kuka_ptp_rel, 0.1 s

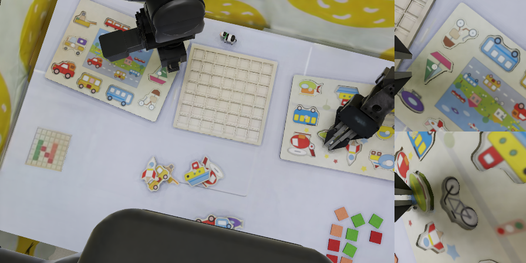R joints -90 -32 151 -61 160 55 -46, 329 -260 36, -51 20 -83, -45 -89 7, 7. L joints -96 24 -123 -87 -80 -61 -5, 405 152 73, -3 3 -100, 85 52 -1, 17. Camera 149 20 821, 15 4 -99, 26 -97 0

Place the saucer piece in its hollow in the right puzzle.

R: PTP_REL {A1 0.42, A2 0.25, A3 -0.13, A4 0.67, A5 -0.09, A6 0.22, A7 -0.04}
R: GRIP(0.0)
L: GRIP(17.4)
